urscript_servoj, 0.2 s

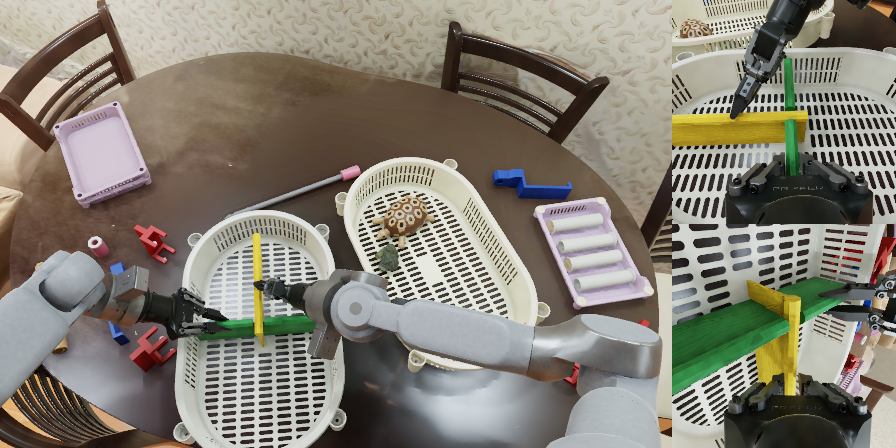R joints -32 50 -38 100 -65 -2 -31, 533 -19 82, 62 49 -61, 16 69 71, 16. L joints 3 -48 62 -69 -35 -3 60, 477 62 76, -15 -69 -71, -98 22 0, 17. Camera 66 -25 1026, 50 -16 -85, -30 -95 0
servoj([-0.5614, 0.8775, -0.6667, 1.7382, -1.1265, -0.0359, -0.5496]) # right
rq_move(214) # right
servoj([0.0600, -0.8427, 1.0799, -1.1968, -0.6144, -0.0571, 1.0415]) # left
rq_move(213) # left

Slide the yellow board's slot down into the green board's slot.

servoj([-0.5604, 0.8778, -0.6674, 1.7386, -1.1266, -0.0360, -0.5517]) # right
rq_move(169) # right
servoj([0.0571, -0.8428, 1.0816, -1.2017, -0.6106, -0.0482, 1.0399]) # left
rq_move(172) # left
